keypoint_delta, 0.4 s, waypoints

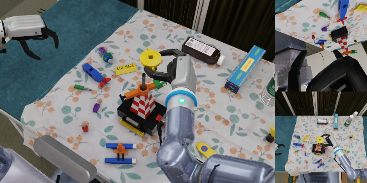R 40 542 468, -79 0 61, 61 2 79, 49, tips -36 61 130, -37 130 137, -33 84 80, -50 84 71, -68 90 65. L -282 657 611, 54 67 -51, 81 -25 53, 56, tips 47 53 130, 50 128 138, 39 83 80, 54 84 68, 70 91 59. Camera 822, 0 82 57, 100 0 0

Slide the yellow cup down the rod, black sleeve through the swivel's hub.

R489494507528501534467500456t500500500i500500500 L501500501504498501496500496t500502500i500499500m500500500
